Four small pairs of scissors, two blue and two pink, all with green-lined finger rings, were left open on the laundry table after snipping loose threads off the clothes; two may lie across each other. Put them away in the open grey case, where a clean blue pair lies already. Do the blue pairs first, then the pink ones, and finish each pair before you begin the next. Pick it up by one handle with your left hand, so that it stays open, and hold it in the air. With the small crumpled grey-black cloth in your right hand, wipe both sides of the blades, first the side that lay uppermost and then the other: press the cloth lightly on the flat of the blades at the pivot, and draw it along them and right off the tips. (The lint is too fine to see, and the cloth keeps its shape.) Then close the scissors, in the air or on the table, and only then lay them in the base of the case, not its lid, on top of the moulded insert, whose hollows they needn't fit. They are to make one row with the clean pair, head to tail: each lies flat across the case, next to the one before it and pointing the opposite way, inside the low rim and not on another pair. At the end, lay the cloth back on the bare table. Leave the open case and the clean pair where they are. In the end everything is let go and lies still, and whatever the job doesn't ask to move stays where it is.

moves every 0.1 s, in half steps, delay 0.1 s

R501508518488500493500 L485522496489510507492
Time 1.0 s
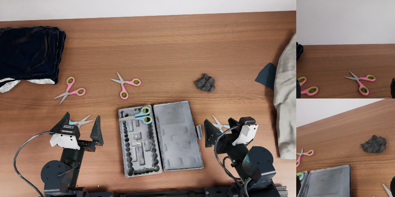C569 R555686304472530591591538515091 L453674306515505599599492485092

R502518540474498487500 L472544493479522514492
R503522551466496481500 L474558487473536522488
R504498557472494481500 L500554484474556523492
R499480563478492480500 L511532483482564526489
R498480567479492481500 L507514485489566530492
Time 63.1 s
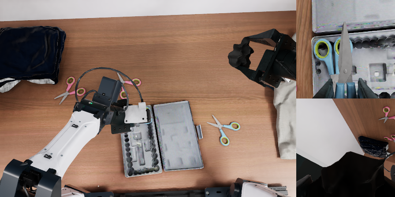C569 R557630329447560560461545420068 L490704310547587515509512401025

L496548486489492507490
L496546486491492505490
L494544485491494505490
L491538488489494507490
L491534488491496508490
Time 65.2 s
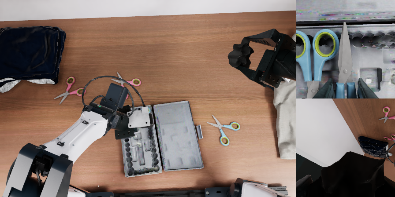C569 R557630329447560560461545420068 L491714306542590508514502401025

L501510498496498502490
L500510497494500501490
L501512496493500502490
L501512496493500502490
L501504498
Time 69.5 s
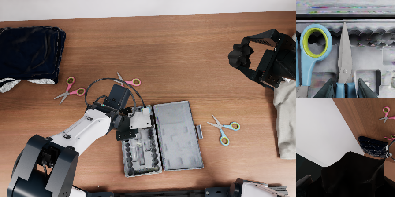C569 R557630329447560560461545420068 L490718305540591504515498401025

L508464516512500494490
L506470515511500496490
L506476512508500496490
L504478511508500496490
L504478511507500498490
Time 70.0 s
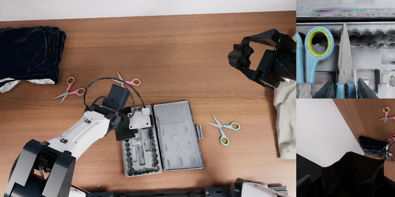C569 R557630329447560560461545420068 L490716305541591506515500401025

L506478512508500496490
L506482512507500498490
L503486510
L504492508
L504492508
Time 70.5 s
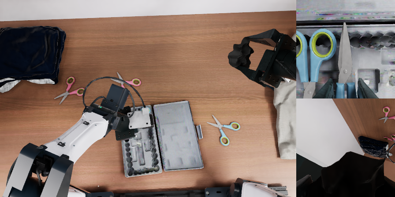C569 R557630329447560560461545420068 L491714306542590509515503401025

L502494507
L502494507
L502494507
L502494507
L502496504
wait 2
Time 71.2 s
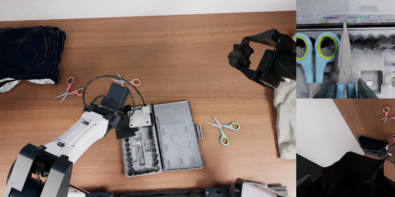C569 R557630329447560560461545420068 L491713307543590510515504401025

hold
L504504501497502500490
L508506503496504502490
L507514501493504502490
L503524492490502503490
L498534486488502506490
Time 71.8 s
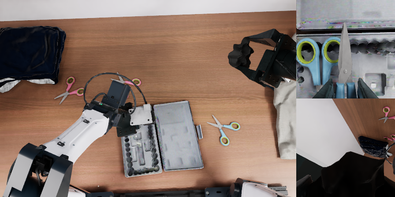C569 R557630329447560560461545420068 L492712309543590510514505401025

L498534483488502506490
L497534485488502506490
L496532486488502506490
L496528486489502504490
L497522490492502504490
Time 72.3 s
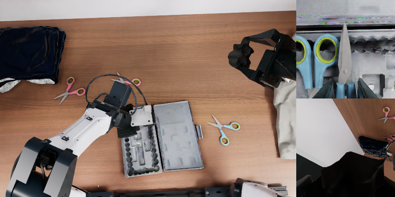C569 R557630329447560560461545420068 L492715307541591506514501401025

L499518492493502502490
L499518492493502502490
L497518490493502502490
L499514492
L499508494
